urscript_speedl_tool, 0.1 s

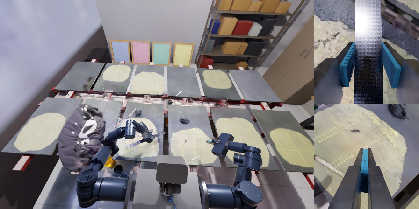R 408 891 372, -41 78 47, 63 -13 77, 0. L -16 978 448, 47 88 8, 41 -13 -90, 28. Camera 1063, 2 77 64, 100 -2 0

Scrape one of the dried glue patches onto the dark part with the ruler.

speedl(in_tool([0.000, 0.000, 0.000, 0.00, 0.00, 0.00]), a=5) # right
rq_move(255) # right
speedl(in_tool([-0.166, -0.098, -0.043, 0.33, -0.33, -0.87]), a=5) # left
rq_move(255) # left
